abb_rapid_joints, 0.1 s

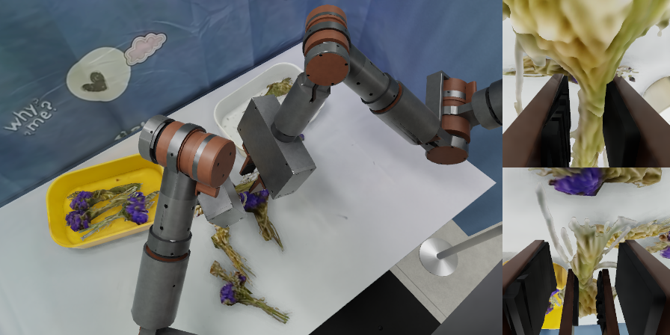R joints -59 106 71 -95 13 111 148, 378 18 152, 9 35 -93, -97 26 1, 31. L joints -118 -107 128 -99 -21 119 -140, 388 65 131, -7 -26 -96, 96 -27 0, 15. Camera 176 190 809, 31 -26 -92, -64 -77 0
T_ROB_R: MoveAbsJ [-58.9,105.7,70.5,-95.0,12.6,111.4,147.9], vmax, fine, tool0;
T_ROB_R: g_MoveTo 31.3;
T_ROB_L: MoveAbsJ [-118.2,-107.0,127.9,-99.3,-20.5,118.7,-139.7], vmax, fine, tool0;
T_ROB_L: g_MoveTo 14.6;

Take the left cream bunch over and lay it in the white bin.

T_ROB_R: MoveAbsJ [-59.7,105.6,69.8,-92.6,12.2,108.8,147.4], vmax, fine, tool0;
T_ROB_R: g_MoveTo 31.2;
T_ROB_L: g_MoveTo 13.0;
